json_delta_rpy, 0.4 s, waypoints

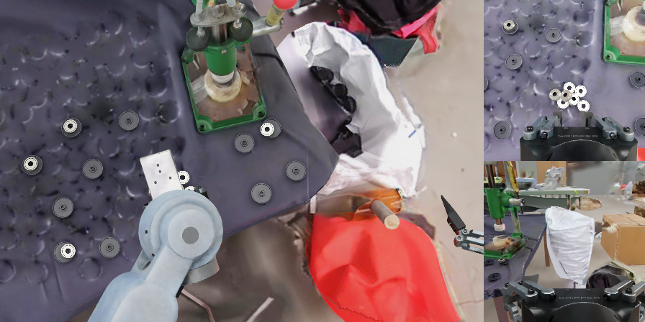R 412 -210 110, 95 14 -29, 15 -99 0, 103. L 529 209 54, 31 0 -95, 0 -100 0, 29. Camera 291 183 1215, 22 -7 -97, -31 -95 0

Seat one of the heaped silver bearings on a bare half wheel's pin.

{"left": {"position": {"x": 12.1, "y": -20.7, "z": -13.9}, "rotation": {"roll": 0.0, "pitch": 0.7, "yaw": 10.1}}}
